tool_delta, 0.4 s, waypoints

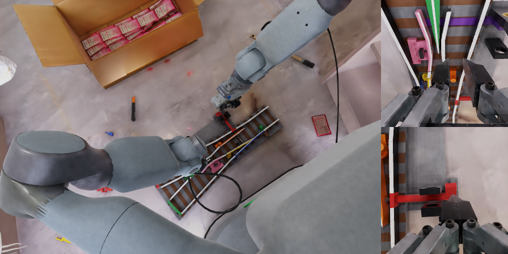R 117 1014 330, -21 97 -15, -59 0 81, 0. L 36 987 145, 19 97 14, -59 0 81, 16. Camera 1089, 0 97 25, 100 0 0

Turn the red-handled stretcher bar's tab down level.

R495498525500500500500 L500500500500500500501
